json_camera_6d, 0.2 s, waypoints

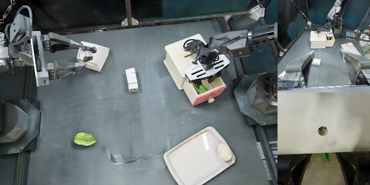R 242 -34 857, 9 45 89, 92 -39 10, 41. L -153 -95 589, 92 -13 37, 32 80 -50, 63. Camera 832, -2 -42 -91
{"right": {"position": [0.242, -0.034, 0.857], "rotation": [-0.386, -0.806, 0.449, 0.918, -0.385, 0.098], "gripper": 0.041}, "left": {"position": [-0.153, -0.095, 0.589], "rotation": [0.231, -0.579, -0.782, 0.319, 0.805, -0.501], "gripper": 0.063}}

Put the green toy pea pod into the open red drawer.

{"right": {"position": [0.243, -0.033, 0.855], "rotation": [-0.389, -0.807, 0.445, 0.917, -0.388, 0.097], "gripper": 0.041}, "left": {"position": [-0.153, -0.095, 0.589], "rotation": [0.231, -0.578, -0.782, 0.319, 0.805, -0.501], "gripper": 0.063}}
